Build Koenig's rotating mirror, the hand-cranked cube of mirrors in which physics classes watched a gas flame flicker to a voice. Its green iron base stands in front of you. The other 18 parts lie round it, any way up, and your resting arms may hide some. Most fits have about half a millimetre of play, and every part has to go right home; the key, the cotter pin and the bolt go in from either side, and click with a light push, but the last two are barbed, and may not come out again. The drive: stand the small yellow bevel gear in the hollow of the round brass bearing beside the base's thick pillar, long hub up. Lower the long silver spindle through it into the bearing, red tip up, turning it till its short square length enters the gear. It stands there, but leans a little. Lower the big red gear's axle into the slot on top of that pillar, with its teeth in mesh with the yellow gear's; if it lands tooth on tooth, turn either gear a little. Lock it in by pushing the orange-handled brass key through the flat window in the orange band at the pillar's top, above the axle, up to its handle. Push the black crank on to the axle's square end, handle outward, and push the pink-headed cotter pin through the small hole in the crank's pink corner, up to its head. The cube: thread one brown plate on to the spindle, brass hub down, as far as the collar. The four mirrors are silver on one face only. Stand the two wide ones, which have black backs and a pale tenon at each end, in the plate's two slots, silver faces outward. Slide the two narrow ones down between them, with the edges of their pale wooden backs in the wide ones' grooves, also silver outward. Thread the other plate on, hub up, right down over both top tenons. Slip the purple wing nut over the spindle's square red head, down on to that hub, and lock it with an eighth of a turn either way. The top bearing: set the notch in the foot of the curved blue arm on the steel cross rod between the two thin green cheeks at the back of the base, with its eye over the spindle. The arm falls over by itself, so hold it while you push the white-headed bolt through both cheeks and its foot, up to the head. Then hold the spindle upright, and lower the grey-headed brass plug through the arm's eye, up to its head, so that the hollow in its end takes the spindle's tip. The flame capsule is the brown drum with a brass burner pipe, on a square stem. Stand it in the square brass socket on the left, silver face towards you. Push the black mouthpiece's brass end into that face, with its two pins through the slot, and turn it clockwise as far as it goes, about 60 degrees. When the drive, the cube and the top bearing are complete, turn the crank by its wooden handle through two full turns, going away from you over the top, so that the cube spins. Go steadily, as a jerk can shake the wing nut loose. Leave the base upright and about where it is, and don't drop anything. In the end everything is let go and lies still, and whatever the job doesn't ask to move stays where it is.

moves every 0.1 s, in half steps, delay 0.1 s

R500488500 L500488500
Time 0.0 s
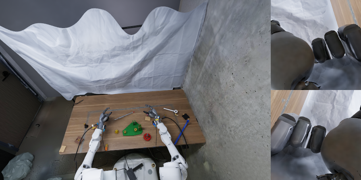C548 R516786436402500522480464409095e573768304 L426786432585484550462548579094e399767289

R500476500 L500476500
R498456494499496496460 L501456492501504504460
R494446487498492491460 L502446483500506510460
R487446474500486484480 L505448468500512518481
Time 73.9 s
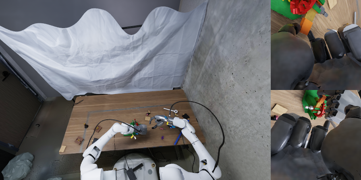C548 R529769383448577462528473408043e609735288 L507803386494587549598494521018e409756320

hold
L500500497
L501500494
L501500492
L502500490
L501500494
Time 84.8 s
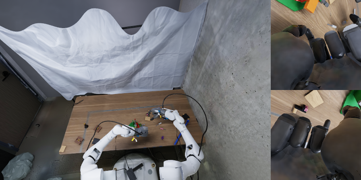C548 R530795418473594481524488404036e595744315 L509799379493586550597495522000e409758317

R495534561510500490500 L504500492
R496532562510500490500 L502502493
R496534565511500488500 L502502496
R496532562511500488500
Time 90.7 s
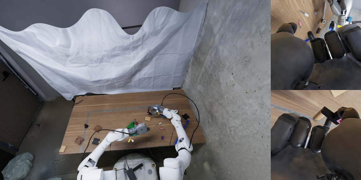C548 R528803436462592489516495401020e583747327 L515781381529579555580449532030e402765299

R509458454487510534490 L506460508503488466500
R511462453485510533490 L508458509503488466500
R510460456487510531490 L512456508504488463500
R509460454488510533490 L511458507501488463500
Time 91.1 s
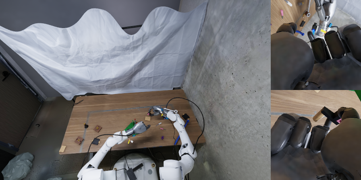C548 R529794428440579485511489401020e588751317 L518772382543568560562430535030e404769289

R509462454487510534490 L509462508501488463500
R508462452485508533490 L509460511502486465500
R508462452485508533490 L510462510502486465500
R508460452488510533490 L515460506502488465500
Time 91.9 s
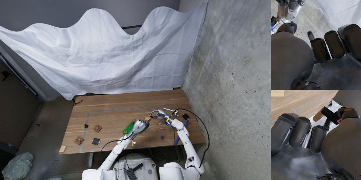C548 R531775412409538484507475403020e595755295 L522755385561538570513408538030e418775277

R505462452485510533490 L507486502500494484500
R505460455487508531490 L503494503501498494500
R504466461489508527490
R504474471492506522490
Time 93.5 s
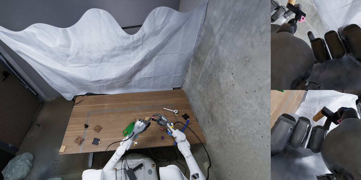C548 R533759396400493493509461408020e595757271 L524752386562531572504407537031e423776275

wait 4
L505502503
L510504510
L520506522500504500500
L526506525
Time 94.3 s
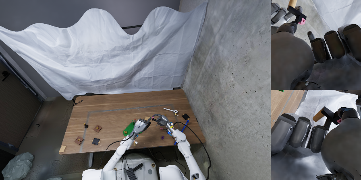C548 R533759396400493494509461408020e595757271 L525753387562532572504407537031e424776277

L519504520
L519502513
L516504513500502500500
L516502513
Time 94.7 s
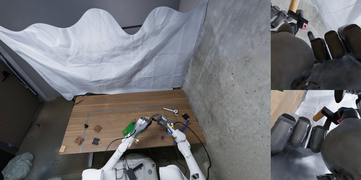C548 R533759396400493494509461408020e595757271 L528754392563532571505407537031e426776281

L513502510
L513500507
L513502507
L512500506
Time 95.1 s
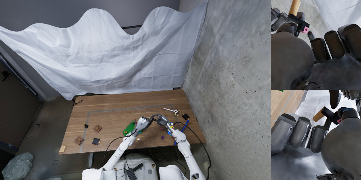C548 R533759396400493494509461408020e595757271 L530755394563533571506407538031e428776284

L509500505
L509500505
L507498502500502497468
L504496499500502497468
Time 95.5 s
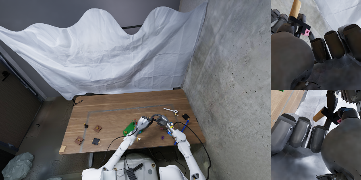C548 R533759396400493494509461408020e595757271 L532756395563532570506407537024e429776286

L500500500500500500486
L500500500500500500486
L500500500500500500486
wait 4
R500498500500500500517
R500498500500500500517
R500498500500500500515
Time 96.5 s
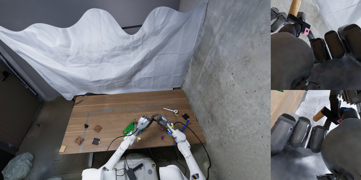C548 R534759396400492494509461408026e595757271 L532755395564532570505407537017e429776286

R496502498
R496504498
R496504498
R496504498
R496504498
R496504498
R497504500
hold
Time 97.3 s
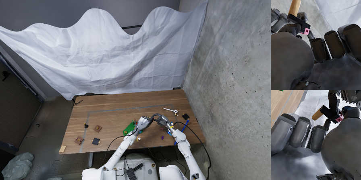C548 R533759396400492494509461408033e595757271 L532756395564532570505407537017e429776286

hold
hold
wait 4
R504500499
R510500500
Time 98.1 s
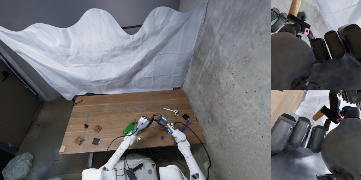C548 R533759396400492494509461408033e595757271 L532755395564532570505407537017e429776286

R531502500
R545504502
R543506499506496498500 L494502492497504500490
R531506493509490495500 L487504487496508501490
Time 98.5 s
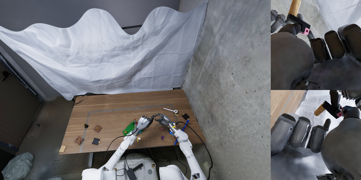C548 R539759396401493492510462408033e596756272 L532755395564532570505407537017e428775286

R501502486516484492500 L467508475493516503490
R475500479522478490500 L452508467489524506490
R457500476522476490500 L442508460489528506490
R454500475522476490500 L438506458489528506490
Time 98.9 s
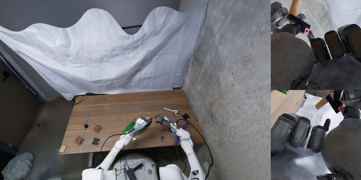C548 R537760391402501479520472406033e595757277 L526757388573537557512411543017e420775286

R471498487516484495500 L458504477494516505490
R471498487516484495500 L458504477495518507490
R462498479521478491500 L453506461489528506490
R470496486513484494500 L458506480494518505490
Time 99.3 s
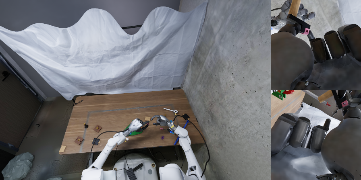C548 R530761387407510466532482407033e593759284 L518758381580543541521414547017e409771287

R471496487515484496500 L458506480494516505490
R461500477521478491500 L451508462488526504490
R470498486515486493500 L458508480492518506490
R471494487516486495495 L458510483494516508490
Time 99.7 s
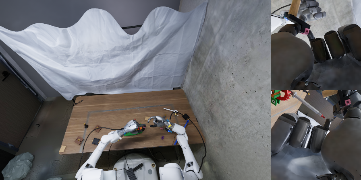C548 R524761383413520455544490410033e591760291 L510759374585547526530418549017e400767290

R460500476521478491495 L451508462489526506490
R467496485513484494500 L461508477494518505490
R469494487515484496500 L463508483494516505490
R460498476521478491500e497488544 L461506468491522505490
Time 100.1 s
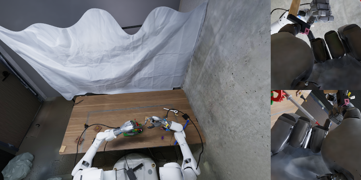C548 R517761379420529448553497416030e589760296 L502760369586550511539422549017e394762294

R450498474525474490500e498484551 L461508477492518506490
R458498477522476490500 L474506487495512504490
R469500484515482493500 L485506491497508503490
R476496489512486496500 L492502496
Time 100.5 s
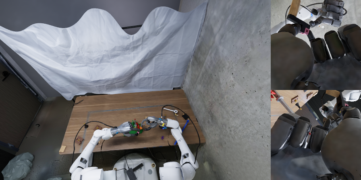C548 R509762374431543441566505425030e588758304 L497761364585552499546425548017e391759298

R478498489512488496500e509482526 Le487488506
R480496491510490497500e513476526 Le487488503
R485500491507492497500
R487500493506492498500
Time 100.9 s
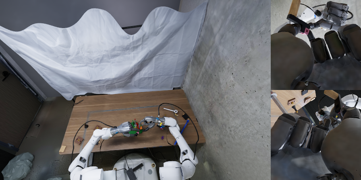C548 R505761372437549439572508431030e588756309 L496762364585552498547426548017e389757299

R491498495503496497500
R491498495506496498500e511482514
R488498492506494498500e511480517
R489500493506494498500
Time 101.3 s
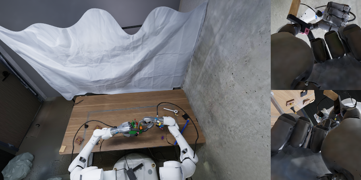C548 R503762371440552439575509434030e589754311 L496762364585553498547426548017e389757299

R493498498
R497496500 Le493494501
Le493494501
hold
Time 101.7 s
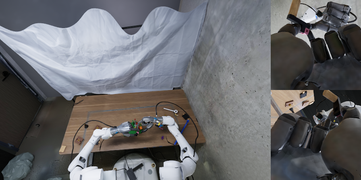C548 R502762370442554439576509436030e589753313 L496761364585552498547426548017e389756299

hold
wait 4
R496504495
R491508492499498498500
R485516484
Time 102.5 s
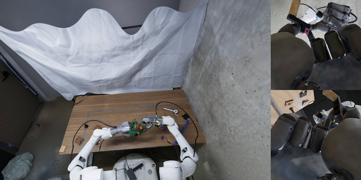C548 R502762370442554439576509436030e589753312 L496761364585553498547426548017e388756299

R479518481502498499500
R483514483e507494499
R487512484e508492501
R491512486
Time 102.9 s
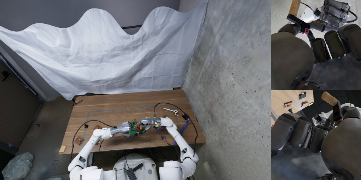C548 R498764367442554439577510436030e589753311 L496761364585553498547426548017e388756299

R490510488
R491510489
R493512488
R490510488
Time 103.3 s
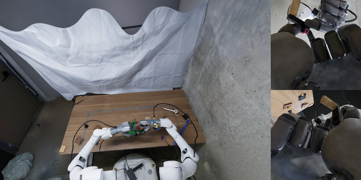C548 R497766365443555439577509437030e590753311 L496761364585553498547426548017e388756299

R491508489
R492506491
R495506494497498500471
R496504495497498500471
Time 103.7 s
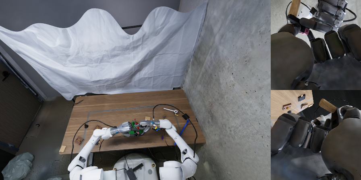C548 R496767364443555439577509437023e590754310 L496761364585553498547426548017e388756299

R499502498500500500488
R499502498500500500488
R499502498500500500488
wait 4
L502500499502500499517
L502500499502500499517
L500500500500500500513
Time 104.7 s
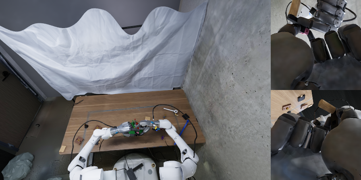C548 R495767363443555438577509437015e590754310 L496761364585552498547425547022e388756299

hold
hold
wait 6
L496498501
L490494500
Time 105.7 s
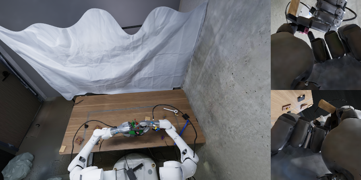C548 R495768363443554438577509437015e589754310 L496761364585553498547426547029e388756299

L476484502
L464476501
R505502496 L464470509501500507515
R506506492503502497490 L469466515503500513515
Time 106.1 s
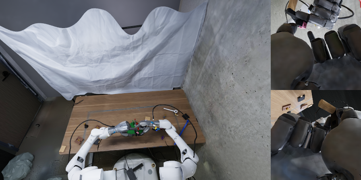C548 R495768363443554438577509437015e590754309 L491758364585553498548426548033e385753299

R517518489508508494490 L486468527506500523508
R526524487511514491490 L504476533508500532500e474446541
R537536488514518489490 L515482537509502536500
R542544492517522486490 L518488535507502538500
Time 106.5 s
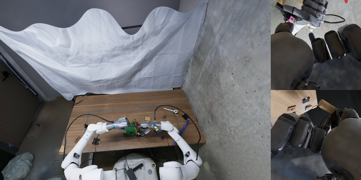C548 R498771362442560446573510432015e594752304 L489754370574567499560435547043e381745304

R548550502519524485490 L520494538507502538500
R549550509520526484490 L520498538507502538500
R548550521520526484490 L520502538507502538500
R546550527520526484490 L520504538506502536500
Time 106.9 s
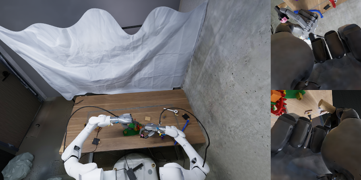C548 R507781364441573466562513422015e600749293 L492754377553585501576452544043e381737315

R529532520511516491490 L516500523505502522500
R523526525509514492490 L515504524504502520500
R528534541517518489490 L514516527504500527500
R527530537514518491490 L516510526505500522500
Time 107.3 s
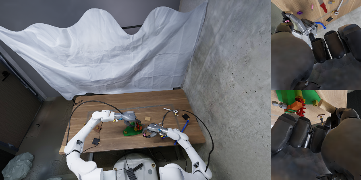C548 R513788369445581481553517417015e601750287 L494756382536593503584466543043e385732324

R524526539512516493490 L516510523504502520500
R528532550514518489490 L514520527503500526500
R526530551512518490490 L517516525503500523500
R523528554512518493490 L515516521504502520500
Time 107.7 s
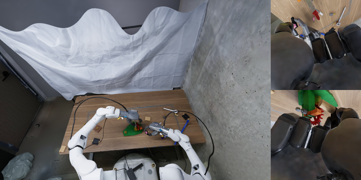C548 R518794378450586496544522413015e599752284 L496760387520598505589480542043e390728331

R522530559514518491490 L512524524503502523500
R523530564514518491490 L512526524503500523500
R523524566514516491490 L511518517503500516500
R523524569514516491490 L507514512502500512500
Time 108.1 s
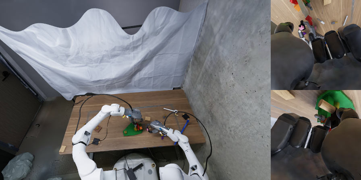C548 R522801389456589510536527411015e596756284 L498764391506600507591492541043e396724337

R519522567512514493490 L506512511502500509500
R508512542507508497490 L506506508
R503510536506506498490 L503502503
R502514537505508496490
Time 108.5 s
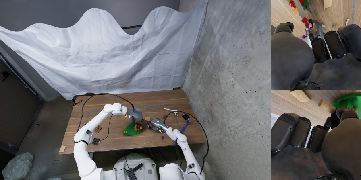C548 R525805399461590519530532410015e593759287 L499766392501600508591496541043e399723339

R502516540505508496490
R499510534506506498490
R502506522
R494506512
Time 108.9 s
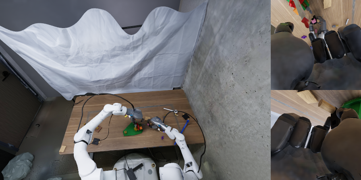C548 R525808405464590524527534410015e591761290 L499766393501600508591496541043e399723339

R490508510502502499490
R488508510
R488506507
R491502508
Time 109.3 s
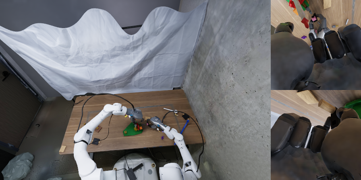C548 R523809407464590525526535410015e589762291 L499766393501600508591496541043e399723339

R491504505
R490506503
R493504501
hold
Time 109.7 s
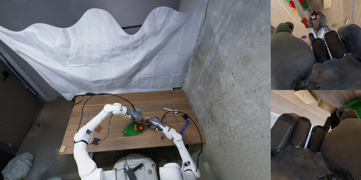C548 R521810407464590525526535410015e588762291 L499766393501600508591496541043e399723339

R503498503
R503498503
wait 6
R497498500497502497490
R494496499
R486494496497500497490
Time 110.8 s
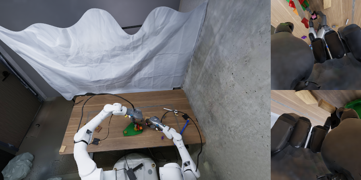C548 R522810408466591525526534410015e588762291 L499766393501600508591496541043e399723339

R484500493496500498490
R485500494
R487502493
R489502493
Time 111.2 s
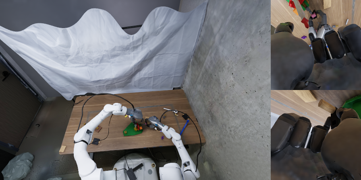C548 R520809408467591524526533409015e588763291 L499766393501600508591496541043e399723339

R489502493
R489504493
R488504492
R481504490
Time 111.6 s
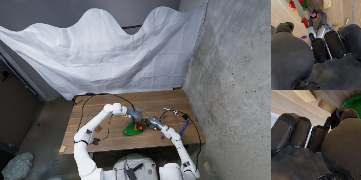C548 R519809408467591524525533409015e587763291 L499766393501600508591496541043e399723339

R477502488
R500500500500500500490
R500500500
hold
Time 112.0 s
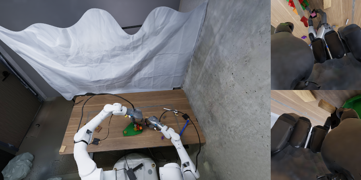C548 R519809408468592524525533409015e587763290 L499766393501600508591496541043e399723339

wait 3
R500500500
R503500500
R507500499
R510502500
R509502498
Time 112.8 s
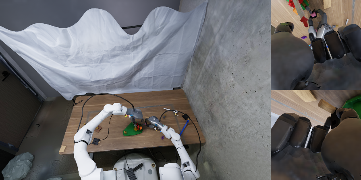C548 R519809408468592524525533409015e587763291 L499766393501600508591496541043e399723339

R506504495501498502490
R503502495
R503504497
hold
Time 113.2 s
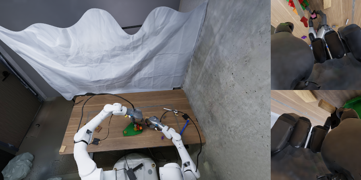C548 R520809408467591524525534409015e588763291 L499766393501600508591496541043e399723339

hold
R497502497
R495504497
R491504495
R487504493
R488502494
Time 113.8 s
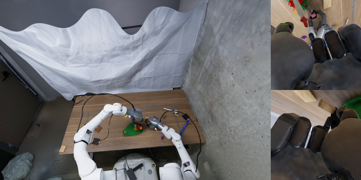C548 R519809408467591525525534409015e588763290 L499766393501600508591496541043e399723339

R491502495
R493502495
R492502494
R487502493
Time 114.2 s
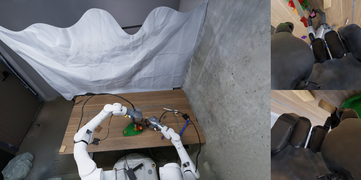C548 R518809407467591524525534409015e587763290 L499766393501600508591496541043e399723339

R482502491
R500500500
R500500500500500500490
R507500505
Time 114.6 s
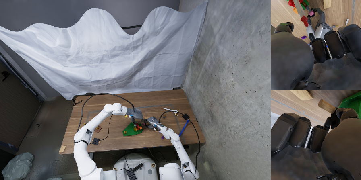C548 R517809407467591524525533409015e587764290 L499766393501600508591496541043e399723339

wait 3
R503500500
R506500501
R510502502
R514502504501498502490
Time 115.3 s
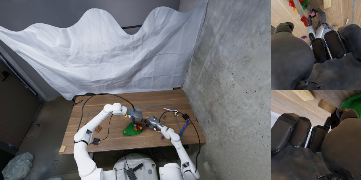C548 R518809408467591525525534409015e587763290 L499766393501600508591496541043e399723339

R511500507503496500490
R506500508504496502490
R501500504
hold
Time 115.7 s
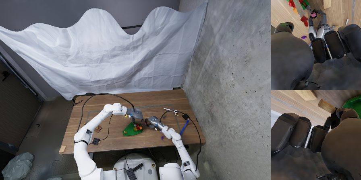C548 R519809408466590526526536410015e587763291 L499766393501600508591496541043e399723339

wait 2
R497500500
R494500499499498498490
R492500499
R489496499
